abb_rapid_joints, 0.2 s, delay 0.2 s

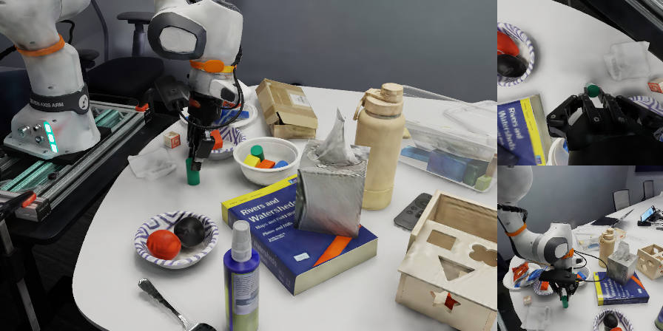R joints -4 7 4 -159 -21 154 -16, 325 -13 54, -19 -16 -97, -58 81 -2, 29. Camera 689 -820 577, -24 82 -52, 96 28 0
MoveAbsJ [-4.4,6.8,4.4,-158.8,-21.0,154.1,-16.2], vmax, fine, tool0;
g_MoveTo 29.2;

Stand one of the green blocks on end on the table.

MoveAbsJ [-4.1,6.9,4.5,-158.5,-20.7,153.2,-16.4], vmax, fine, tool0;
g_MoveTo 45.9;
